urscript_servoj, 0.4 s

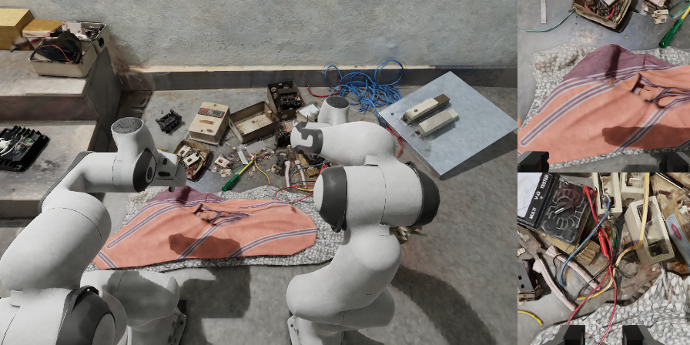R joints -5 6 2 -130 0 137 81, 528 -282 211, 0 0 -100, -62 -78 -1, 24. L joints 0 -38 1 -160 0 121 45, 327 260 295, -1 -1 -100, 0 -100 1, 78. Camera -179 -43 1141, 56 -1 -83, 2 -100 3
servoj([-0.0845, 0.1110, 0.0396, -2.2758, 0.0054, 2.3888, 1.4107]) # right
rq_move(176) # right
servoj([-0.0081, -0.6607, 0.0126, -2.7866, -0.0014, 2.1137, 0.7936]) # left
rq_move(0) # left

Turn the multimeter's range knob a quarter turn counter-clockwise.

servoj([-0.0708, 0.3974, 0.0207, -1.9966, -0.0058, 2.3914, 1.6487]) # right
